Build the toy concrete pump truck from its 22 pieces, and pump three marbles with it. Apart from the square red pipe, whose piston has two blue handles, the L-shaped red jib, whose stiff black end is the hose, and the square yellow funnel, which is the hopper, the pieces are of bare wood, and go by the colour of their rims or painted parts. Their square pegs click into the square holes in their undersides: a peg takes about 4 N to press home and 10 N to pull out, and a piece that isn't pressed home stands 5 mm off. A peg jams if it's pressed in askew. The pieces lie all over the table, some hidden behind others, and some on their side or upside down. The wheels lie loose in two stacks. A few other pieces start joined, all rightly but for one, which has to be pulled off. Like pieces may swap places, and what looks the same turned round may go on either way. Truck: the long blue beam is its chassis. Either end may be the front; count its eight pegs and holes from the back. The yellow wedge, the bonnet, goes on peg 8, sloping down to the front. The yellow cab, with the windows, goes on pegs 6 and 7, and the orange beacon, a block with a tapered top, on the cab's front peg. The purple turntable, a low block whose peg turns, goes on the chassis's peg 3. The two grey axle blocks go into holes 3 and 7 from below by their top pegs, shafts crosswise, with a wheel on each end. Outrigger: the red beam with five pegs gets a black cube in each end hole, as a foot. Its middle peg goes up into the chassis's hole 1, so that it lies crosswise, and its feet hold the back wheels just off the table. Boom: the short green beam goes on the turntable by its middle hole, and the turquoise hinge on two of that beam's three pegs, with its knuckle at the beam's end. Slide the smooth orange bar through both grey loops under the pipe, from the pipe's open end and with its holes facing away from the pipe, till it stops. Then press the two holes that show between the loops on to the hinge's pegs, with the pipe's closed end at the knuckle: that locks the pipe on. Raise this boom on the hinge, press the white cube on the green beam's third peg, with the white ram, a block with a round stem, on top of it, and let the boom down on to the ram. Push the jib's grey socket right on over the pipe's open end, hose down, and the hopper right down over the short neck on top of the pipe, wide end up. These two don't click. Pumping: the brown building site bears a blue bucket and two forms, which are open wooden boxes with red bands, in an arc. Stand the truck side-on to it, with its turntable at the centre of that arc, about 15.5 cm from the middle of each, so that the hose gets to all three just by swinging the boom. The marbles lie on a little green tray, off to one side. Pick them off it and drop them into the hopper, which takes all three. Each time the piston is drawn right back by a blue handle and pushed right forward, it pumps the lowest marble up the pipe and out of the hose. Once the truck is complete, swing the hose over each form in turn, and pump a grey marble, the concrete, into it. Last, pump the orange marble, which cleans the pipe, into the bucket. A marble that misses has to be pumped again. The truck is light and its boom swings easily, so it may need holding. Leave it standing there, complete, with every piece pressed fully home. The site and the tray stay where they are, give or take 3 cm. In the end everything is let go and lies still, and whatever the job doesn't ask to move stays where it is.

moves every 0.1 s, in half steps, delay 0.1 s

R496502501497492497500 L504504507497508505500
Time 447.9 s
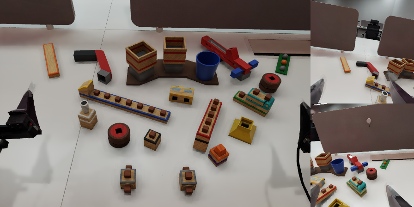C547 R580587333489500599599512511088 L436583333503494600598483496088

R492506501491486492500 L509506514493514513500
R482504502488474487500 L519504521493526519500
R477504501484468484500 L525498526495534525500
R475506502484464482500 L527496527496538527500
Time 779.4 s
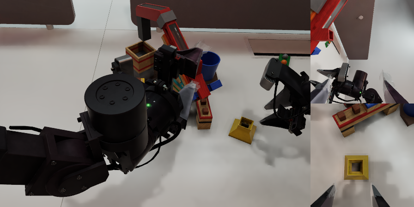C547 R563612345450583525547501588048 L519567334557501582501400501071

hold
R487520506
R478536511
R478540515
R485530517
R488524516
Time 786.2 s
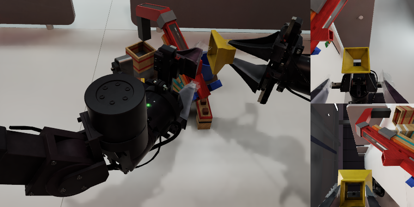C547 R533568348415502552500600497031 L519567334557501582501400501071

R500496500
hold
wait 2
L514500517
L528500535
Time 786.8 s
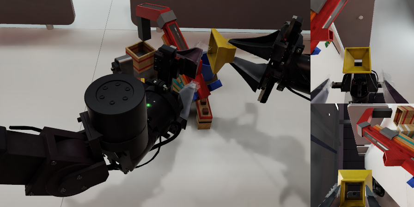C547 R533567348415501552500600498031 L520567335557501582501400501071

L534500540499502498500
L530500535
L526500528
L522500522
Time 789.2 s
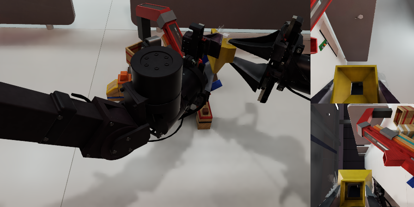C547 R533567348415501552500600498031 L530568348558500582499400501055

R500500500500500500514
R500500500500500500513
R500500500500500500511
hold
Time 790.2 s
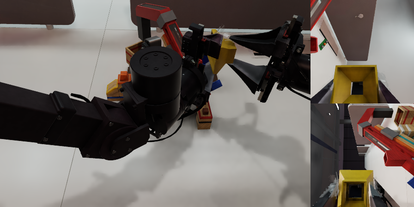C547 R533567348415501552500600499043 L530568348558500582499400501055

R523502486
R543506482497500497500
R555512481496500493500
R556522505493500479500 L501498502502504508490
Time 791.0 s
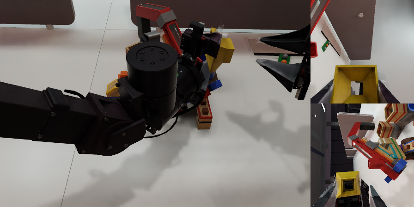C547 R550570351418519553519598493043 L529568348561503579508400497055

R527526531493502473500 L504496501513514521490
R529530533491502471500 L504498499514514523490
R537532545491504465500 L504498501515518527490
R531528532493504473500 L503496501512516519490
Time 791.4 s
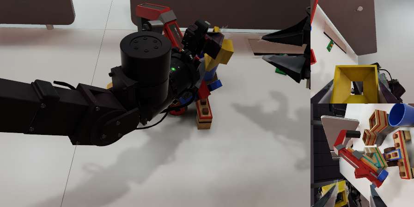C547 R556574360425537554537592489043 L529567349567507574523404487055

R531530530492502473500 L503498501513516521490
R537530543490502468500 L503498501515518529490
R531526532492504473500 L504496499513514521490
R532530530491504471500 L502498499514514523490
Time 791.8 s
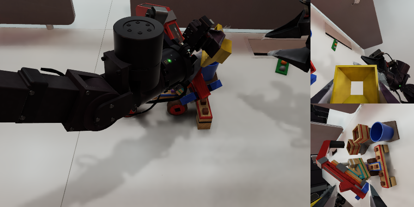C547 R562579367434552553553583484043 L528567350572511569535409477055

R539530542490504468500 L501500502515518529490
R531526530492502475500 L502496499511516522490
R532532528492502473492 L502496499513514521490
R539536538490504468491 L503500501515516527490
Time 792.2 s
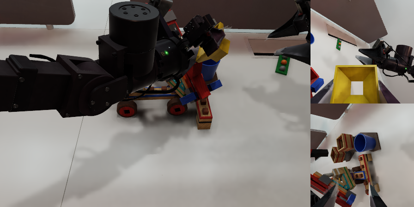C547 R568583374444565552566573479040 L528567351576517563546417468055

R532532530492504473495 L502498499512516519490
R533536525490502474500 L501500502511514522490
R538540534490502470500 L501498502512516525490
R534538527492504473500 L501498502513514521490
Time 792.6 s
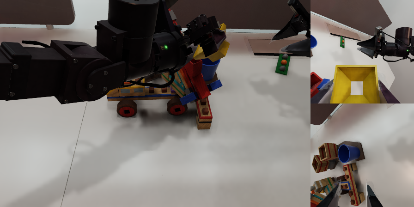C547 R575589382459576550577558475035 L528565352578523558554428457055

R533542525492504473500 L500506500512516524490
R539544532490504470500 L503506501512518525490
R536544526491502471500 L503502501511516522490
R537546524489502472500 L501506502512516524490
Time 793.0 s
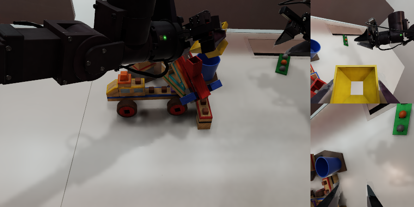C547 R582597388475585547586542470035 L527565352579530553559440446055

R541546531490504470500 L501508502513516527490
R538542526492504473500 L499508503512514524490
R538542526491504471500 L499508503512516524490
R542544533490504468500 L499508504512518525490
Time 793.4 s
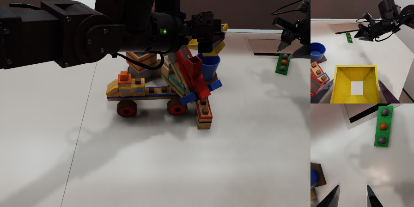C547 R589604395490589544591526467035 L526566353578538549562454437055

R538542526491502471500 L501506502511516522490
R536540520490502474500 L501510502511514522490
R534534523492504475500 L499510504509514522490
R531534519492504475500 L499510504509512520490
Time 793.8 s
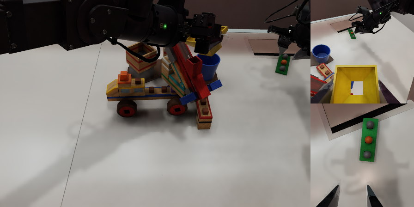C547 R596612401507592540593509465035 L526566355576545546562468429055

R525528513491502480500 L499508503507510515490
R516514503494502489500 L497512505511514522490
R508506498496502495500 L495514510515518529490
R503502495 L493520513514520531490
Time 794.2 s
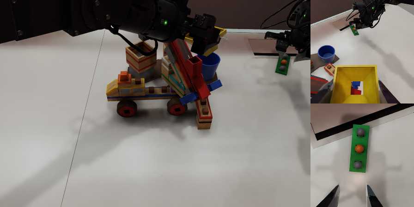C547 R598615403514592538593501464035 L525567356573552544559482422055

R503502495 L493522511513516527490
R503504495 L494520508512514524490
R503504495 L497512505507510515490
R501504496 L499514504503506510490
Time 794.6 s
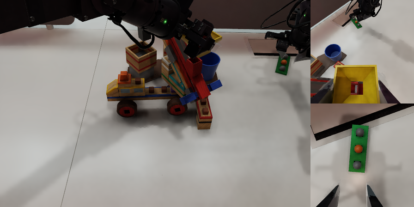C547 R599616403515592537593500464035 L524569358569559541554496416055

L499516504502504506490
L500518506502502506490
L499514504
L501512502
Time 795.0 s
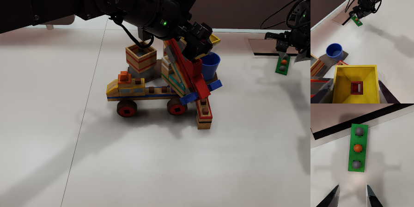C547 R599616403515592537593499464035 L524571358568561541552499415055

L503508501
L503504501
L503504503
L503504503
hold
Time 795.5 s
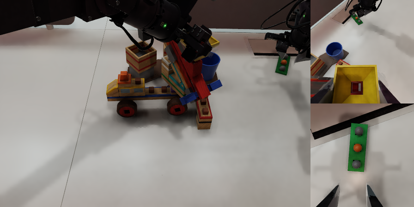C547 R599616403515592536593499464035 L524572359567561541553499415055

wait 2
R501502502 L500502500
R504508505 L498504501
R504512507 L496506501
R505512509 L496506501
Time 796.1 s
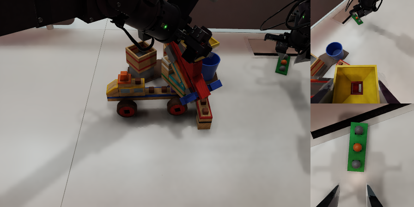C547 R599618403515592535593499464035 L524573359567561541553499415055

R504508511 L498504501
R504508513 L500504500501502497490
R504510513 L500504500
R506508513 L499502498
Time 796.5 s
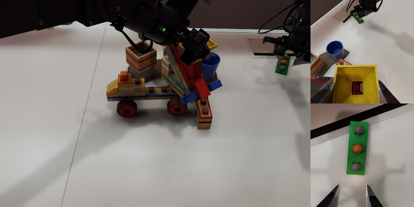C547 R599620404515592535593499464035 L523575360567561541553499415055

R506508513 L501500497
R506508513 L501502496
R504508513 L501500497
R504508513 L501500497
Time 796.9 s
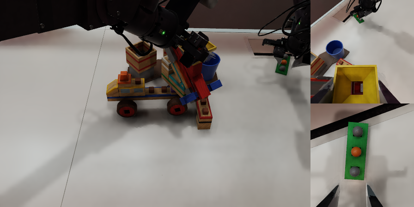C547 R600623405515592535593499463035 L523576360567561542553499415055

R504508513 L501500497
R504508513 L501502496
R504508513 L501502496
R504508513 L501502497
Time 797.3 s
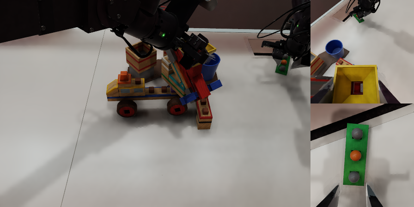C547 R600625406515592535593498463035 L523577360567561542553499415055

R504508511 L501500497
R503502510 L501502496
R501498508 L501504496
R500496506 L499504496
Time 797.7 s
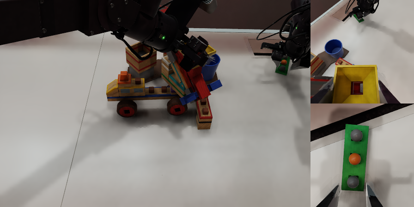C547 R601627407515592535593498463035 L523578360568561541553499415055

R500496506 L499502498
R500496506
R500496506 L499498496
R499498504 L497498497
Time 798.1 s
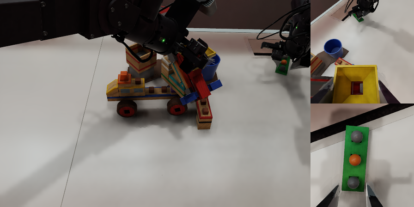C547 R601626408515592536593499464035 L524579360568561541553499415055

L497498497
L499498496
L499498496
L499498496
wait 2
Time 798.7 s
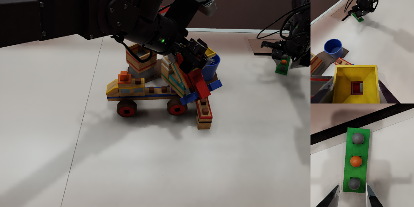C547 R601626408515592536593499464035 L523579359568560542553499415055

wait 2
R501506502 L499502498
R501512504 L499506498
R501510502 L500504500
R501508504501498502500 L500506500
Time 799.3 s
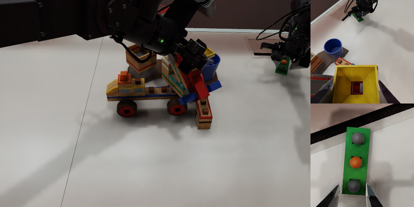C547 R601628408515592536593499464035 L523579359568560541552499415055

R501510504 L500508500
R501510502 L500508500
R500506500 L500510500
L500512500
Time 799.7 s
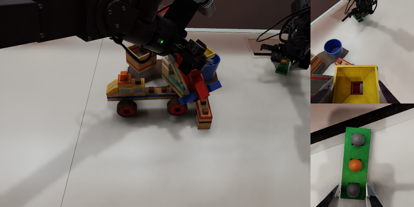C547 R601629409514592537593500465035 L523579359569560542552499415055

R500500500500500500474 L499512498
R500500500500500500474 L499512498
R500500500500500500487 L499512498
R500500500500500500494 L497512499
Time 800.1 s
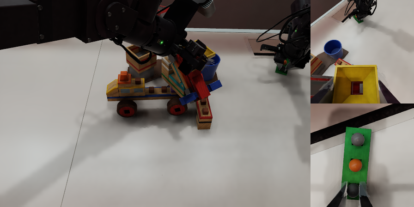C547 R601629409514592537594500465016 L523579359569559542552500415055

R500500500500500500494 L498512501
R500500500500500500494 L497512499
L497510499
L498510501
L497510499
L497508499
L498508501
L500500500500500500490
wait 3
R499484498 L500496500
R498466494 L500492500
R487444485500496500490 L500492500500500500514
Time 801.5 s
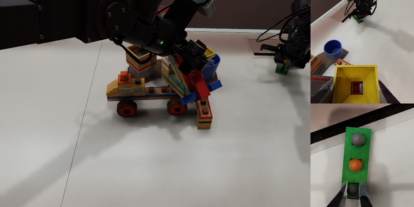C547 R601628408514592536594500465016 L523579359569559542552499415055

R477424480504490501490 L501490502500500500511
R479438486504492501490 L501488502502500499509
R469452481504486501490 L506474506506500494500
R459458469503482501490 L507474508506500494500
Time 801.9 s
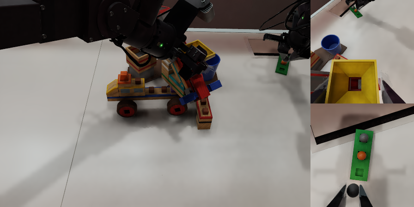C547 R598618405511592538595501470016 L523581358567563539552498415065

R453446471506478500490 L505472509508500493500
R450442474509476501490 L499468504508500493500
R449446470509476501490 L494464500506500494500
R448448468509476501490 L488466495505500494500
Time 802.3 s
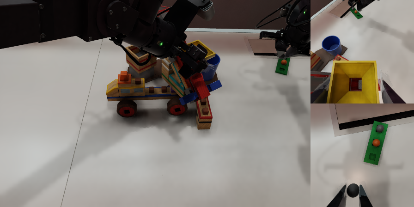C547 R588609398504591542599503484016 L522579358568561541552499415065

R446448469509476501490 L481472487506500498500
R446448469509474501490 L474474479507500502500
R446448469507474502490 L472476477508500504500
R445448467507474502490 L476492476510498512500
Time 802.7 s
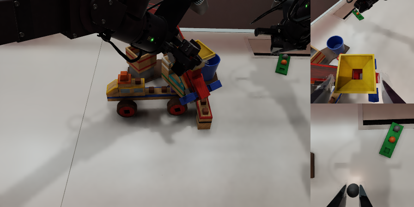C547 R578600393496588547600504500016 L517575355566561543553502415065

R446452463506476500490 L481510474514496517500
R446454463506476500490 L485518471517496520500
R447452464505474503490 L486518475519496519500
R448452462505474503490 L490516480519496519500
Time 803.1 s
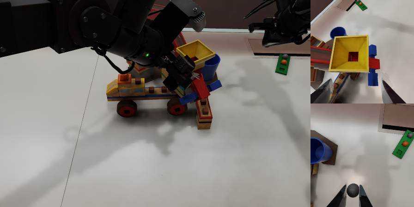C547 R568591386488586549599504516016 L513580349556566549554515417065

R448452462505476503490 L493516483519496519500
R446452463507476502490 L493518483521496519466
R444454461507474502490 L492518482521494519466
R444454461506474500490 L493516483521494519480
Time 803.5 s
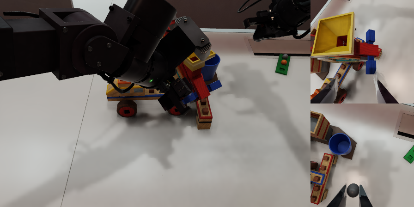C547 R556581379478584550594504534016 L511587344544569557551533421034

R441460460504474501490 L493516483520494517500
R439464461505474503490 L491516484518494517500
R439464461508474504490 L491516484519494519500
R437470461507474502490 L493518483521494519500
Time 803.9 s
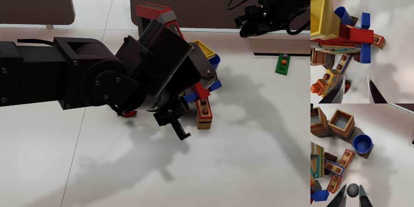C547 R546576372470582549588504547016 L510592340533569564548546426033

R433478460507472502490 L492520482521494519500
R433484460505472503490 L493520483519494519500
R433486462507474502490 L496508493512494511500
R439486467507478502490 L499498503507496502500
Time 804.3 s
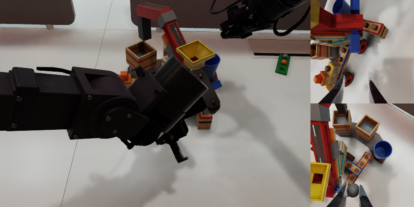C547 R534573365461580545578503562016 L508596336523566571542559431033

R447488473507480502490 L499492504
R468490485505488503490 L501494504
R473496488505490503490 L501494504
R473500488505490503490 L501492504
